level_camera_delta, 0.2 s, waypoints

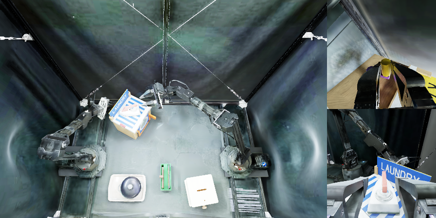R -112 941 510, -96 15 -24, -25 -3 97, 42. L -317 1108 571, 47 61 64, 32 -79 52, 16. Camera 1231, 1 90 44, 100 -1 0

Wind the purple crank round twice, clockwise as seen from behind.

R513505502500500499501 L500497503501500500484
